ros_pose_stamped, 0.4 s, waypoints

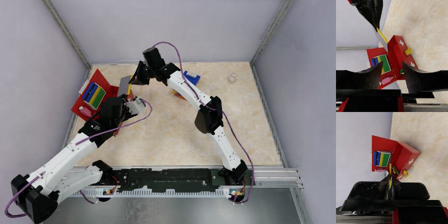R 427 185 218, 33 80 -50, 11 -56 -82, 4. L 303 228 200, 87 -8 -49, -48 -43 -77, 60. Camera -107 -19 862, 48 3 -88, 0 -100 -3
right_pose: {position: {x: 0.4272, y: 0.1853, z: 0.2181}, orientation: {x: -0.865, y: 0.031, z: -0.177, w: 0.468}}
right_gripper: {position: 0.0039}
left_pose: {position: {x: 0.3026, y: 0.2275, z: 0.2001}, orientation: {x: -0.718, y: 0.478, z: -0.446, w: 0.238}}
left_gripper: {position: 0.0596}

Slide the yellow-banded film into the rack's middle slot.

right_pose: {position: {x: 0.3866, y: 0.1967, z: 0.1839}, orientation: {x: -0.868, y: 0.255, z: -0.047, w: 0.424}}
right_gripper: {position: 0.0000}
left_pose: {position: {x: 0.3397, y: 0.2215, z: 0.2025}, orientation: {x: -0.701, y: 0.452, z: -0.499, w: 0.234}}
left_gripper: {position: 0.0605}
